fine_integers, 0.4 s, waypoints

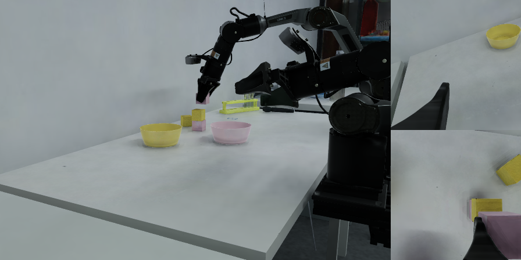R 485 -70 110, 40 4 -92, 13 -99 1, 32. L 180 290 171, 96 -4 -28, -13 -94 -30, 100. Camera -63 967 245, 47 -86 -20, -88 -48 0
48454,-7014,10990,-30534,-1996,-6351,3241,17994,29025,17148,-23471,4361,-17765,9980

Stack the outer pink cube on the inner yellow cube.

49921,-6756,10361,-30574,-1781,-6372,0,17996,29019,17160,-23473,4355,-17773,9980
